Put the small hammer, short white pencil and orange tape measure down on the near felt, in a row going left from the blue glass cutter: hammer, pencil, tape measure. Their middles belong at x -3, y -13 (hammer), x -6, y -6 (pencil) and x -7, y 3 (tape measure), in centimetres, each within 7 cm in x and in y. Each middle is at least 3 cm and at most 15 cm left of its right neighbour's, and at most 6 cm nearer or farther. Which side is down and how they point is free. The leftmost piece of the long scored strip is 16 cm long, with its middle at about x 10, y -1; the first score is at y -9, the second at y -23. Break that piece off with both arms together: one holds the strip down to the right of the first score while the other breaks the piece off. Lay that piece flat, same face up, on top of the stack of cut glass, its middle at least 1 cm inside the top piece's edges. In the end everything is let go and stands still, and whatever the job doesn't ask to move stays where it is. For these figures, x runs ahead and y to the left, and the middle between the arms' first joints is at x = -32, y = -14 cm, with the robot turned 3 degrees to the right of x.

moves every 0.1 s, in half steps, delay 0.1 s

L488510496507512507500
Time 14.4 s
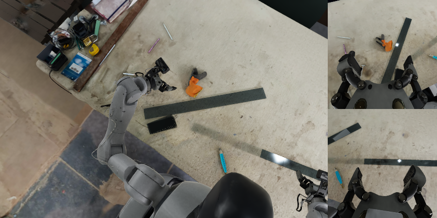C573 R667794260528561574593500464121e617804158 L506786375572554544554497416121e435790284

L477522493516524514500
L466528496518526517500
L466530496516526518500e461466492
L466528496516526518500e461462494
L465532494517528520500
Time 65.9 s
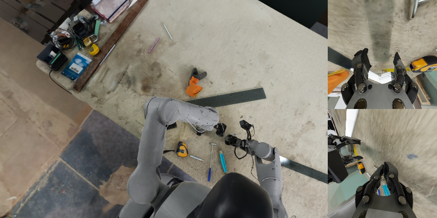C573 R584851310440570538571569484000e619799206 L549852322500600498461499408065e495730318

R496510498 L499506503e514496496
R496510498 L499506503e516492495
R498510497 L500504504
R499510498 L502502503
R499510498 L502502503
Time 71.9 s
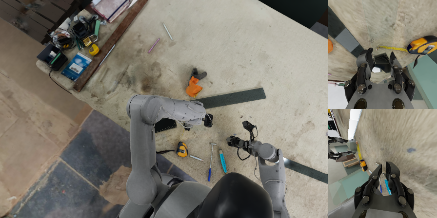C573 R587844307439570538570570483011e622798204 L525839327496600500488500401043e476717316

R532460494502500499511 L429500496499476498490
R532460494503500501508 L430500498501476497490
R533462493503502501512 L430500498501476497490
R535462492503502498508e531474485 L430500498501476497490
R533462493502500499512e532470487 L430500498501476497490e414516477
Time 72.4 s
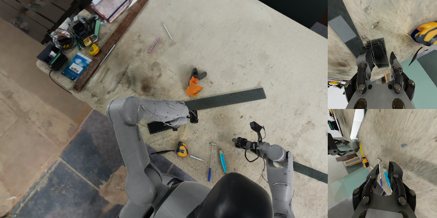C573 R594836305439570538569570483028e627795201 L507839326498600499510500401043e458717312

R537464491502500499508 L431500497499476498490e412520471
R534464490502500499512 L431500497499476498490
R532462491503500498508 L432500498501476497490
R521470499504500500505 L460500500501486497490
R518474498503500501508e522476493 L467506500502488499490
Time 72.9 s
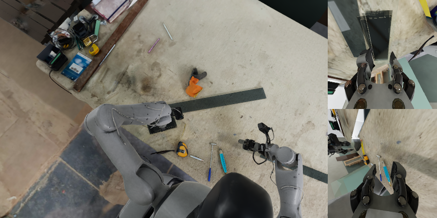C573 R601830302440570538570569483043e632790199 L491840325500600498529499404043e440720305

R518474495501500502507e523472492 L462510500502486499490
R527476494501500497505 L460514497499484498490
R515482497 L478508500502492499490
R506488501 L489512502
R501490502 L497518502
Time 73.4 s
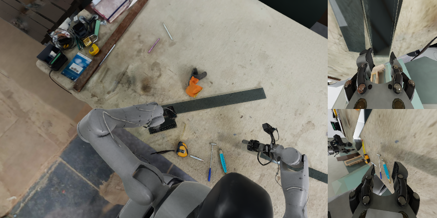C573 R604827301440570538570569482050e635787198 L485842325501600500536499407043e434723302

R501490502e512484497 L496522500
R499490503e514480496 L497518502
R504492502 L497516499
R501494502 L498512501
R500496500 L498510501
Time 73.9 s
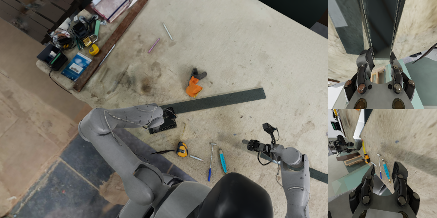C573 R604826301440570538570569483050e636785198 L484846325501600499536499407043e434725303

L498510504
L497512502
Re511486498 L498512501
Re509486496 L498506501
hold
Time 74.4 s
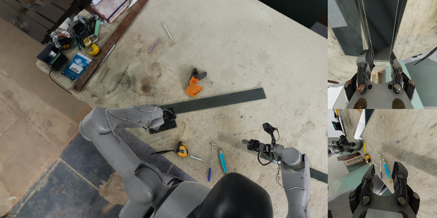C573 R604826301440570538570569483050e637784197 L484848325501600499536499407043e435726304

hold
hold
hold
hold
hold
hold
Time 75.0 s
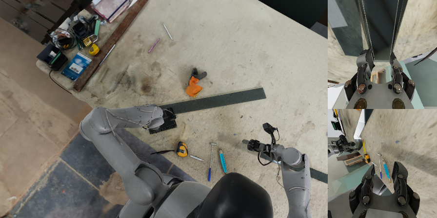C573 R604826301440570538570569483050e637783197 L484848325501600500536499407043e435726304

L501502502500498500522
L501500502500498500522
L500500500500500500519
hold
hold
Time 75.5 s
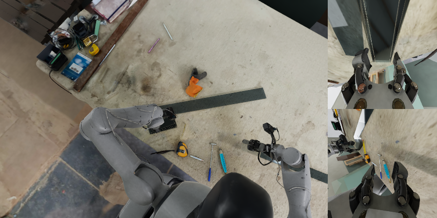C573 R604826301440570538570569483050e637783197 L484848326501600500537500407064e435725303

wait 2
L502474499
L502448499
L502430503
L500426504
L499424506
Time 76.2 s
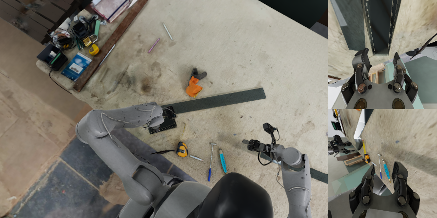C573 R604826301440570538570569483050e637783197 L484836325501600499537499407064e433719299

L499424506
L499454506e495474477
L499484506e492498491
hold
hold
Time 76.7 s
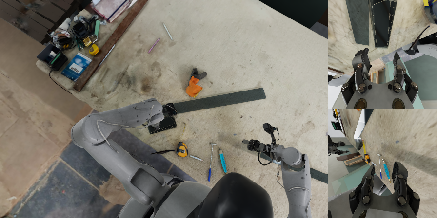C573 R604826301440570538570569483050e637783197 L484827325501600500536499407064e433712295

hold
hold
hold
hold
hold
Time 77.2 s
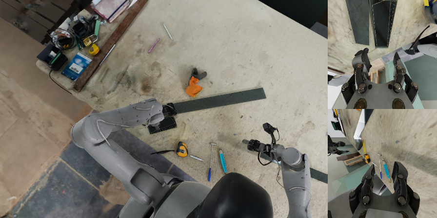C573 R604826301440570538570569483050e637783197 L484827325501600500536499407064e432712295

hold
hold
hold
hold
hold
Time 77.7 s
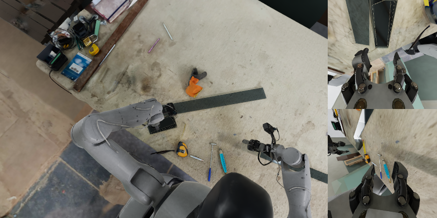C573 R604826301440570538570569483050e637783197 L484827325501600500536499407064e432712295

hold
hold
hold
hold
hold
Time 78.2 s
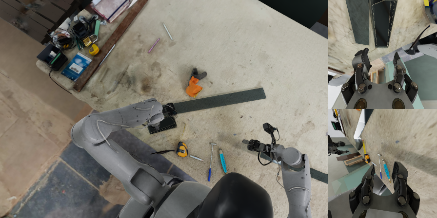C573 R604826301440570538570569483050e637783197 L484827325501600500536499407064e432712295

done
